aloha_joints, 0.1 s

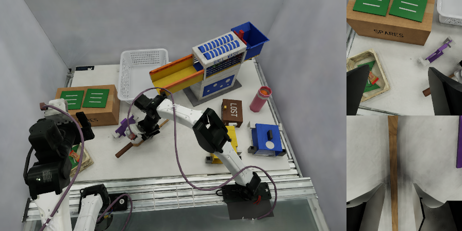R joints 50 138 117 -57 -28 -78, 297 114 24, -22 45 -87, 78 61 12, 38. L joints 8 38 64 -50 0 0, 212 333 303, 90 13 -42, 14 -99 0, 82. Camera -141 10 932, 51 -3 -86, -7 -100 -1
[0.134, 0.668, 1.117, -0.880, 0.003, -0.005, 0.98, 0.865, 2.402, 2.039, -0.987, -0.481, -1.354, 0.46]

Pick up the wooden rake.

[0.134, 0.668, 1.117, -0.880, 0.003, -0.005, 1.00, 0.868, 2.411, 2.050, -1.010, -0.497, -1.350, 0.45]
